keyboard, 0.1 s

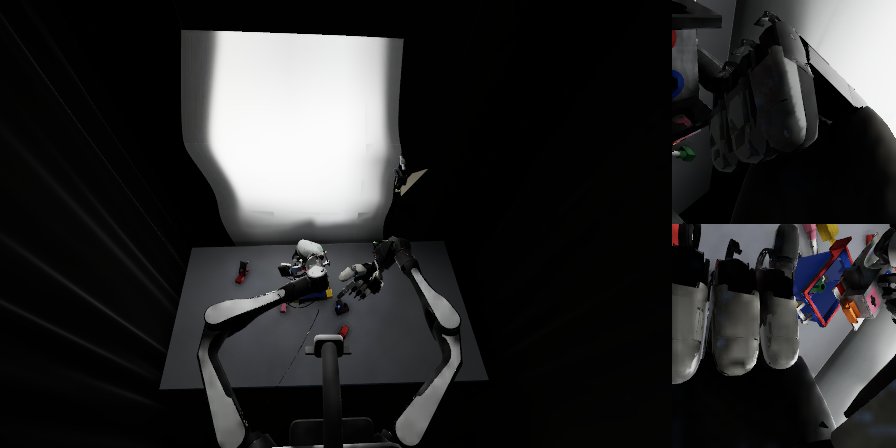R 46 947 463, -97 -4 -25, 3 -100 7, 89, tips 24 135 75, 30 18 84, 25 75 10, 40 75 -2, 55 74 -17. L -84 1004 567, 25 97 4, -15 0 99, 39, tips 34 -106 71, 34 -40 73, 16 -73 11, 30 -72 -4, 44 -72 -18. Camera 1192, 2 79 62, 100 -3 0

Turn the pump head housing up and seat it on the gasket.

R> z6 L> f3 x39
